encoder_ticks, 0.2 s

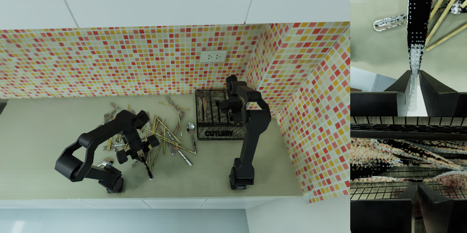R joints -2 116 77 -46 22 -92, 383 -361 23, 8 -38 -92, 100 -1 9, 2. L joints -31 80 48 -74 22 -56, 95 147 79, -41 -20 -89, 47 -88 -2, 9. Camera -192 -15 896, 54 1 -84, -2 -100 -3
2024,3366,2928,1526,2296,1003,2,1699,2953,2590,1208,2299,1411,9

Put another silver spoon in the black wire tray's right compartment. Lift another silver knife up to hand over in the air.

2024,3363,2923,1528,2297,1006,3,1699,2953,2590,1208,2299,1411,1
